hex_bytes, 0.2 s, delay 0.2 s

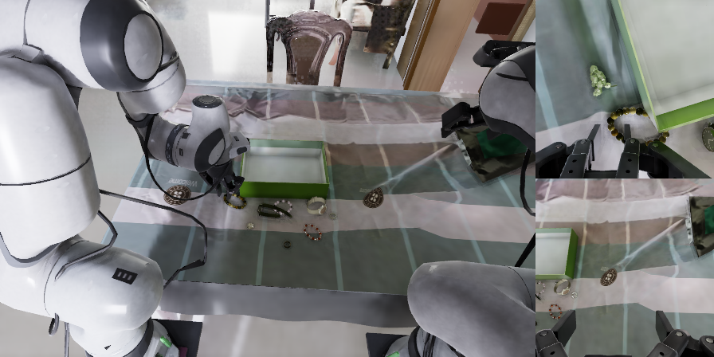R 412 414 536, 0 88 48, 100 2 -4, 88. L -118 770 683, 4 100 8, 95 -1 -33, 30. Camera 800, 1 72 70, 100 -2 0

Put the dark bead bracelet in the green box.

80080080080080080000380280282A800800800A6D
